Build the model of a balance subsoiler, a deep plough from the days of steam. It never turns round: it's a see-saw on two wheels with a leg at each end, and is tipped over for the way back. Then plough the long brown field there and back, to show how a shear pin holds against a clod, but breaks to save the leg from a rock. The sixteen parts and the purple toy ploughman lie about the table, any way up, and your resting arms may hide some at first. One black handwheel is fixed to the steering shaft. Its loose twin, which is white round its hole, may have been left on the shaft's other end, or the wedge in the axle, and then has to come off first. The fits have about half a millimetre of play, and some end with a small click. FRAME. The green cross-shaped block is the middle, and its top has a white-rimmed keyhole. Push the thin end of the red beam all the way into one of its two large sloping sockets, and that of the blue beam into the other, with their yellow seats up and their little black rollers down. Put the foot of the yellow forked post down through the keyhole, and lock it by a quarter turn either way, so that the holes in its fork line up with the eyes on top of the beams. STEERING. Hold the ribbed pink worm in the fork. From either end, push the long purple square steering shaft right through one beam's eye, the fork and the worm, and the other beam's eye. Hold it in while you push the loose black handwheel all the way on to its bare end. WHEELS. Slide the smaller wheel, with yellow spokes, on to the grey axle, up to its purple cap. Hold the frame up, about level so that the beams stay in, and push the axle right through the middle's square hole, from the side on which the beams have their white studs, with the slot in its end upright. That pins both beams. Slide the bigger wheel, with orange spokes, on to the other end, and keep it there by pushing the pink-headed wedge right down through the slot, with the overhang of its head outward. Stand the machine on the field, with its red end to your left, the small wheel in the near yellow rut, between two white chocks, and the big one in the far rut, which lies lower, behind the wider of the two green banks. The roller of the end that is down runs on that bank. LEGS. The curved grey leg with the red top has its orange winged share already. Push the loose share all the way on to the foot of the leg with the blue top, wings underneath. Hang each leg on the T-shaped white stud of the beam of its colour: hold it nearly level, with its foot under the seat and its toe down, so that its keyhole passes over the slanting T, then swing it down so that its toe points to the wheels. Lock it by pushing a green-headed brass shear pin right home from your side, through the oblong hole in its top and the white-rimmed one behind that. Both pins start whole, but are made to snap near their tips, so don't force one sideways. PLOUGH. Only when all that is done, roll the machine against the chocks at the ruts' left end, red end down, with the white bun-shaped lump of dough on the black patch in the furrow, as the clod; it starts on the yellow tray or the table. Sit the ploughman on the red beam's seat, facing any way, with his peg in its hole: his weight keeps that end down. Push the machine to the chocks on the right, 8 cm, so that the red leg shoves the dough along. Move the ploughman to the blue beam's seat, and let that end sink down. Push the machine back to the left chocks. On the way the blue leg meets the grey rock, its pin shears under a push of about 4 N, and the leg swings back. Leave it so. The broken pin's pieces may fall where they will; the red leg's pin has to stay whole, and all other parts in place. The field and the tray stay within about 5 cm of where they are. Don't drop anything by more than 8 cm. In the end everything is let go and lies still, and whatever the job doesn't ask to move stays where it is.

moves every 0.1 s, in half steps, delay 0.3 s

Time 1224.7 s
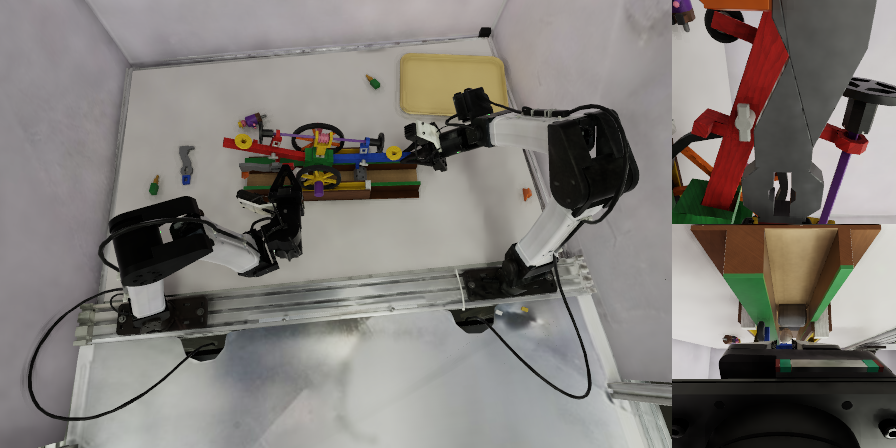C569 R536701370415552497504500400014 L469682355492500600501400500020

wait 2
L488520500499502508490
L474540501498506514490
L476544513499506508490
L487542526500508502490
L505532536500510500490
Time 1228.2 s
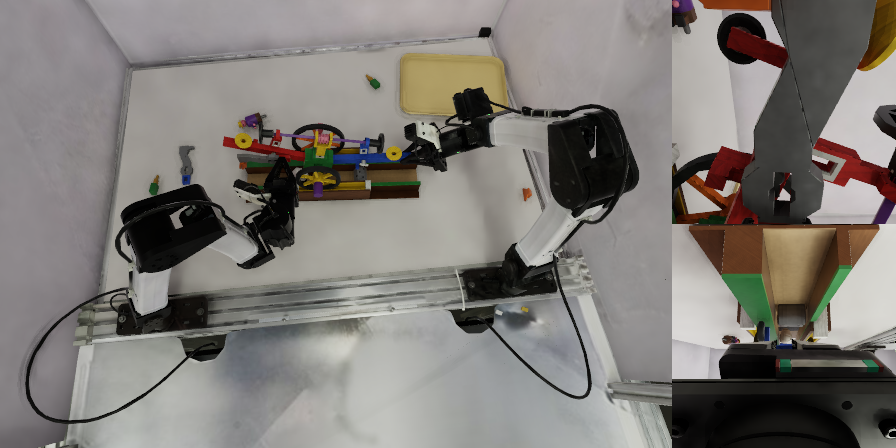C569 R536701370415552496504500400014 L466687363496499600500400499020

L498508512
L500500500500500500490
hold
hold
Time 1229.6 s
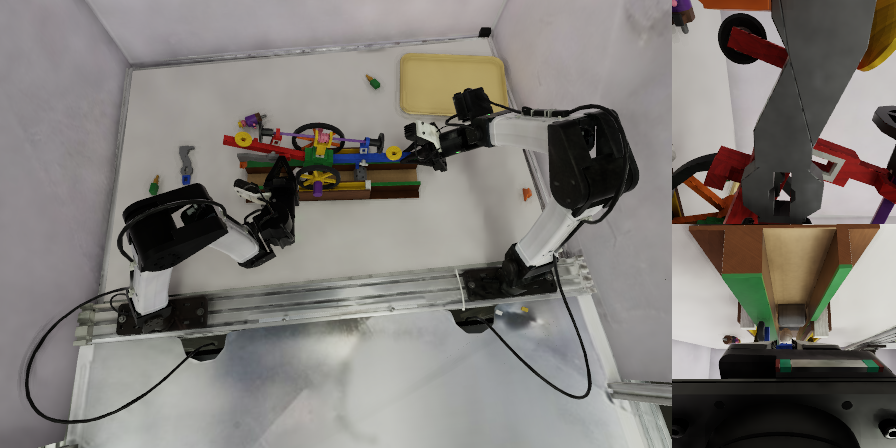C569 R536701370415552497504499400014 L466687363496499600499400499020

L498508500
L498506500
L498504500
hold
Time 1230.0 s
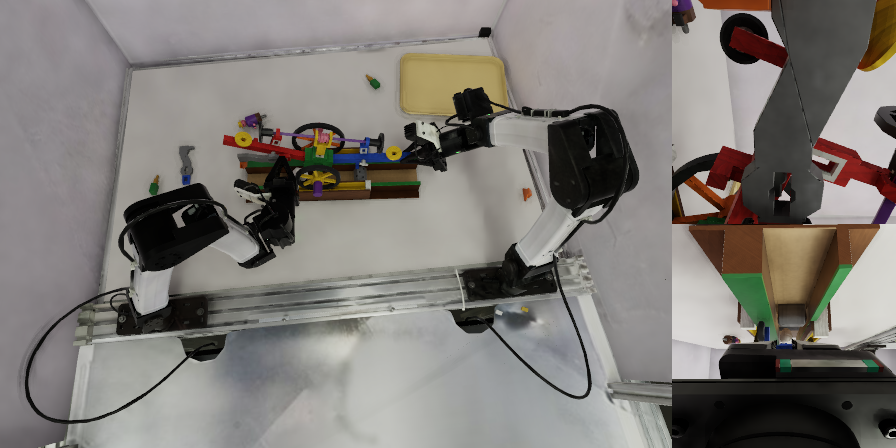C569 R536701370415552497504499400014 L466687363496499600499400499020

hold
L496504501
L494504499
L494504499
L496504499
L496504499
L494504499
L494504501
L496504501
hold
L497500496
L497500496
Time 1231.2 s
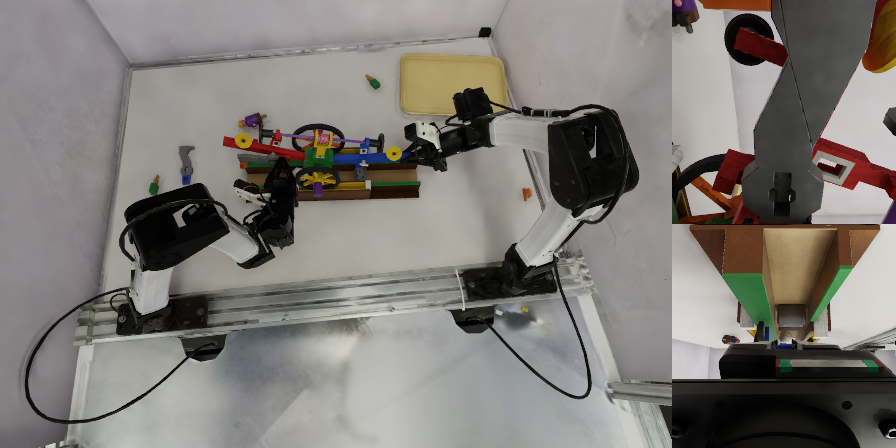C569 R536701370415552496504500400014 L466688363497499600500400499020

L497500496
L497500496
L497500496
L497500496
L498500498
L496500499
L496498499
L496500499
L496500499
L494500501
L496500501
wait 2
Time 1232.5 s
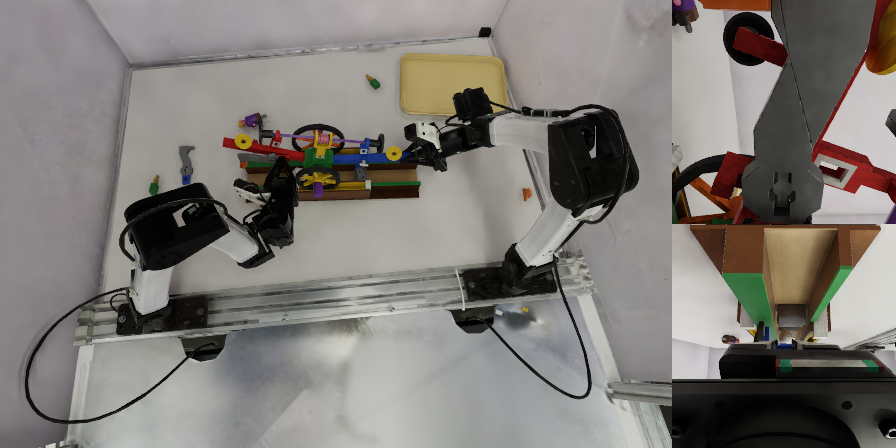C569 R536701370415552496505501400014 L466688363497499600500400499020

L503496504
L507494507500500498490
L512492511
L512492513
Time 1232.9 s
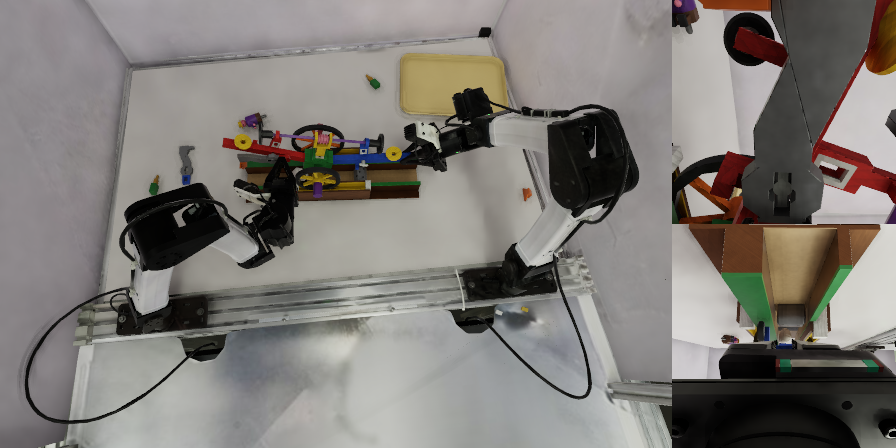C569 R536701370415552496505500400014 L466688363496499600500400499020

L512492515
L510492515
L510492517
L511492519501504496490
L511492521501504496490
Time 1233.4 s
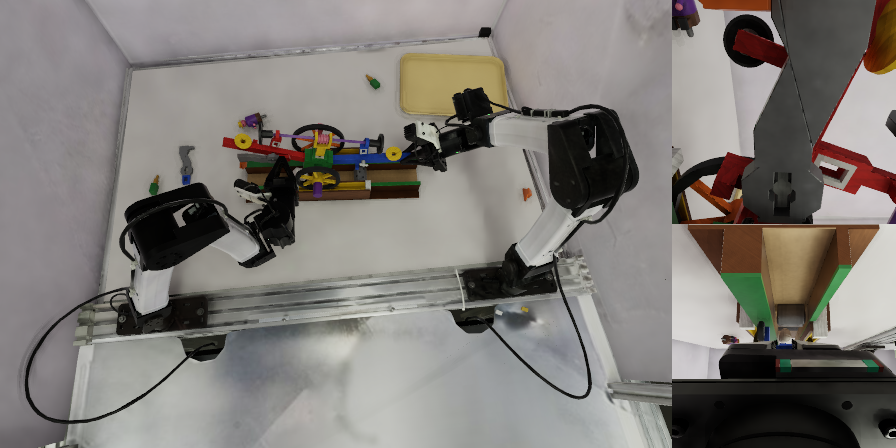C569 R536701369415552496504500400014 L466688364495500600501400500020

L511490521501504496490
L513488520501504496490
L508494515501504496490
L504498514502504498490
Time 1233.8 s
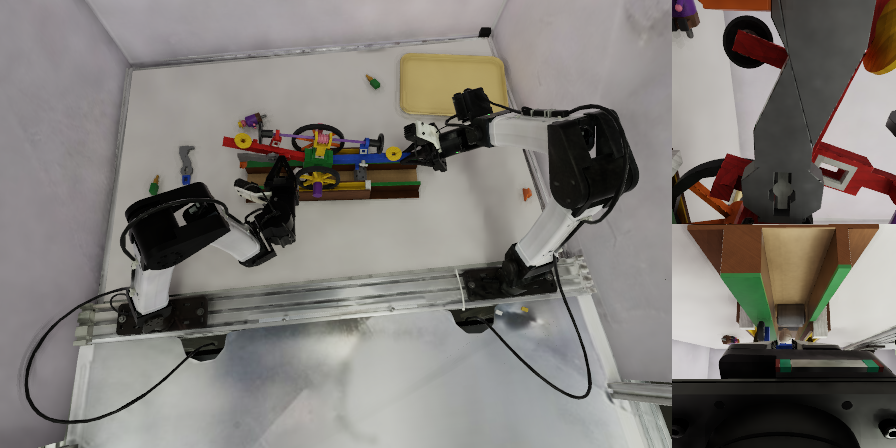C569 R536701369415552496504500400014 L466688364494499600501400500020

L501500510
L501500510
L501500510
L501500510
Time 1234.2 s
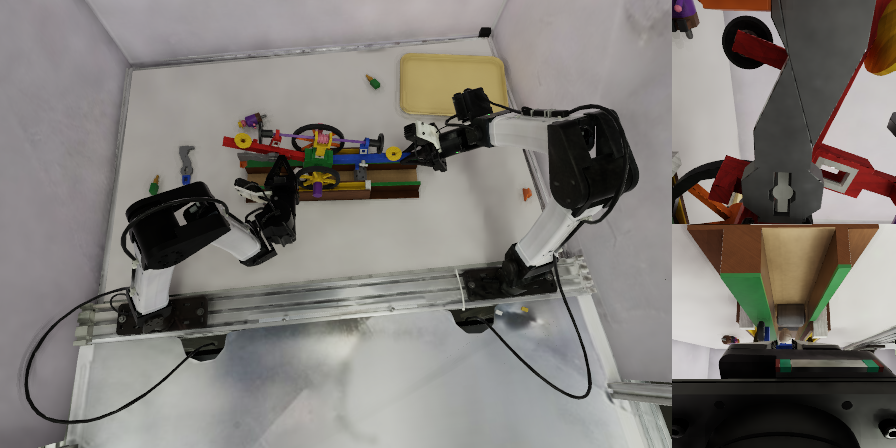C569 R536701369415552496504499400014 L466688365494499600500400499020

L501500510
L501500510
L501500508
L501500506
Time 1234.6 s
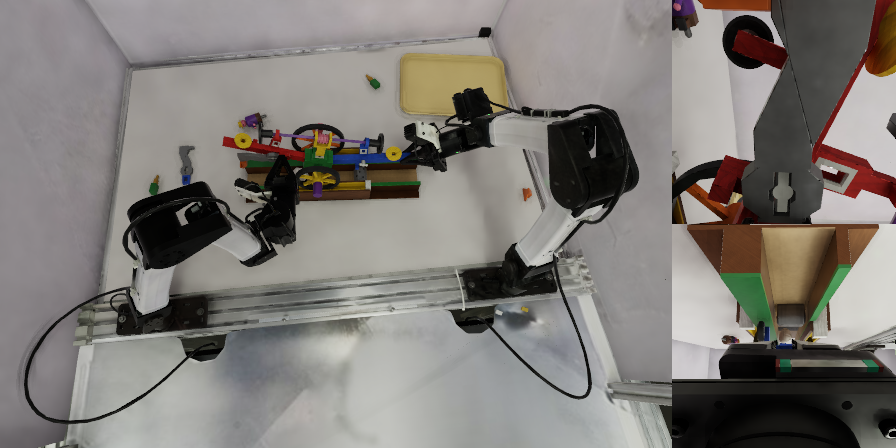C569 R536701369415552496504499400014 L466688365494499600499400499020

L503500504
L500500500
hold
hold
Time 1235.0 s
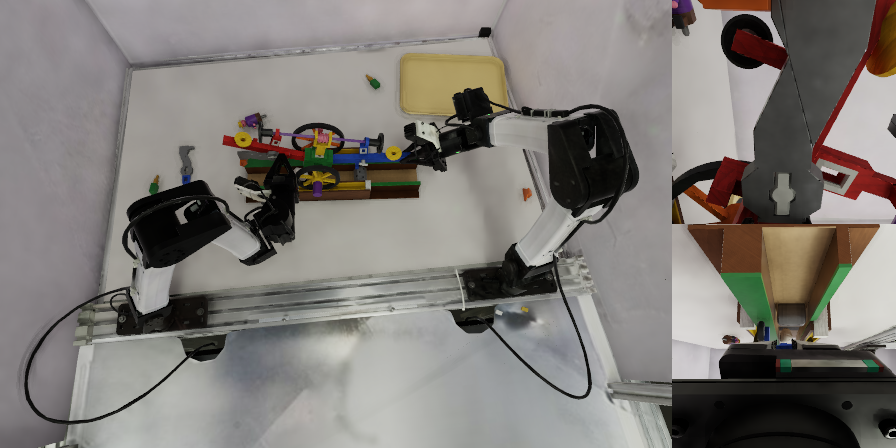C569 R536701370415552496504499400013 L466688365495499600499400499020

hold
L500500500499500504490
L502500500499502510490
L502500500499502504490
L500498500497504496490
L502498498498502500490
L502500498499502506490
L502500500499502504490
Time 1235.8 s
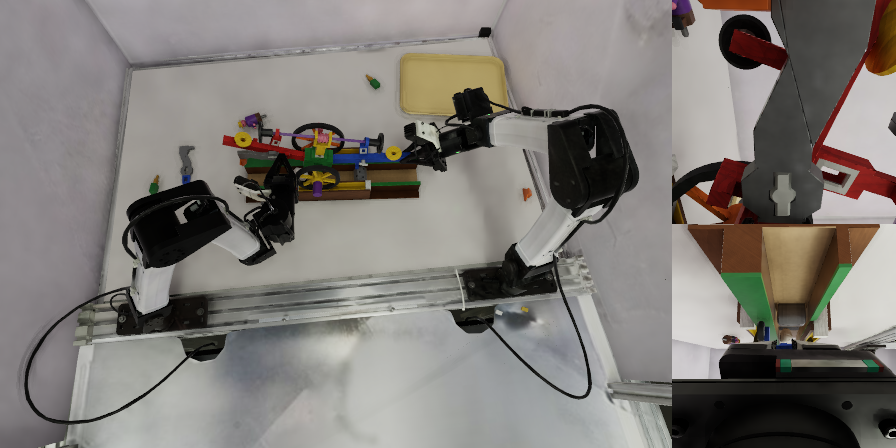C569 R536701370415552496504499400013 L466688366496499600501400499020

L502498500498502500490
hold
hold
L502498498
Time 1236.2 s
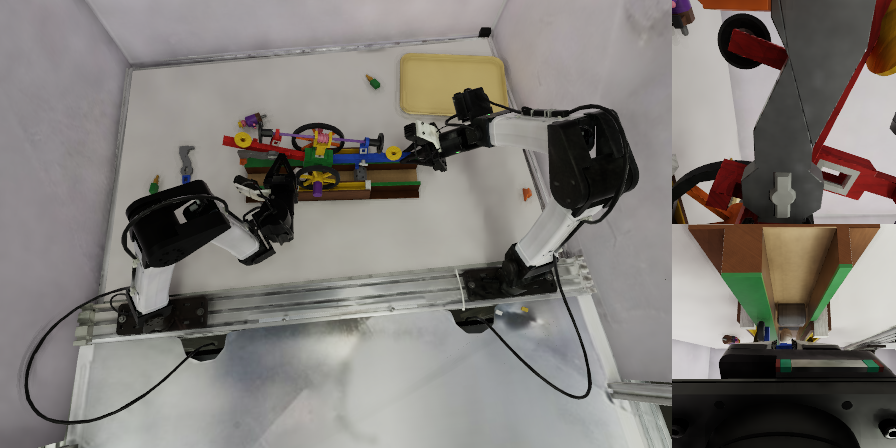C569 R536701370415552496504500400013 L466688366497499600501400499020

hold
hold
hold
hold
